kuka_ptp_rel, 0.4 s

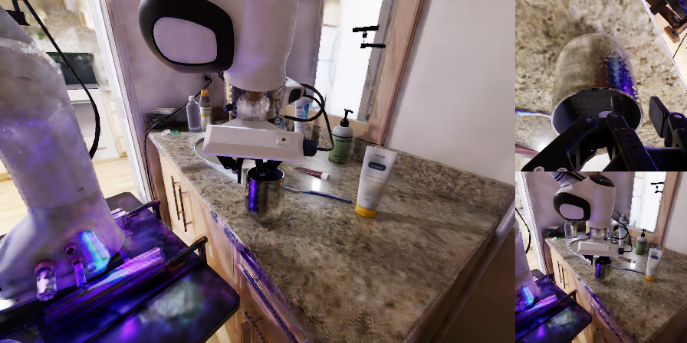R joints -10 -27 -42 -162 4 137 -92, 276 -209 99, 21 28 -94, -66 75 7, 33. Camera -20 -506 325, 66 60 -45, 68 -73 2

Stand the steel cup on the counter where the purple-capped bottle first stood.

PTP_REL {A1 -2.79, A2 -3.47, A3 1.77, A4 1.82, A5 -2.23, A6 -5.17, A7 1.71}
GRIP(41.9)
